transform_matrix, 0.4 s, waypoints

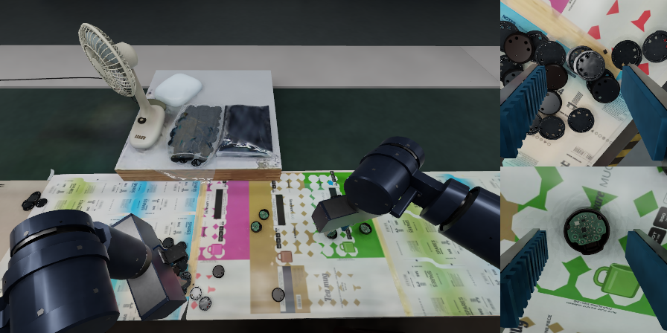R 501 -132 39, 0 0 -100, 26 -97 0, 44. L 391 249 88, 8 -11 -99, -82 -57 0, 43. Camera 291 95 610, 59 -1 -81, -1 -100 1
right matrix: 0.966 0.258 0.000 0.501 0.258 -0.966 0.002 -0.132 0.001 -0.001 -1.000 0.039; gripper: 0.044
left matrix: 0.569 -0.818 0.081 0.391 -0.810 -0.575 -0.115 0.249 0.141 -0.001 -0.990 0.088; gripper: 0.043

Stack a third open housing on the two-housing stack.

right matrix: 0.966 0.260 0.002 0.504 0.260 -0.966 0.005 -0.134 0.003 -0.004 -1.000 0.015
left matrix: 0.570 -0.818 0.081 0.391 -0.810 -0.575 -0.115 0.249 0.141 -0.001 -0.990 0.088
